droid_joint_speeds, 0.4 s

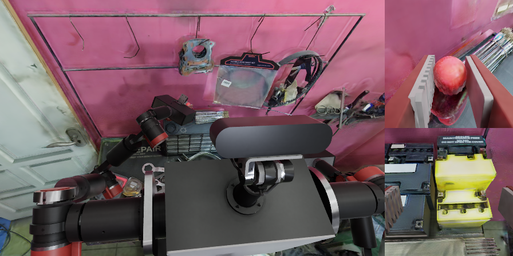R joints 67 -69 -69 -136 27 63 2, 368 -417 219, 80 -2 -60, -1 -100 3, 70. L joints -115 -93 149 -122 2 86 -25, 523 51 333, 63 -52 -58, -65 -76 -1, 20. Torso joints 648. Base. Camera -68 134 1045, 55 -11 -83, -9 -99 6

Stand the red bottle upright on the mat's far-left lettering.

[0.00, 0.00, 0.00, 0.00, 0.00, 0.00, 0.00, 0.00, -0.02, -0.02, 0.00, -0.04, -0.01, 0.09, -0.01, 0.89, 0.000, 0.000, 0.000, 0.000]
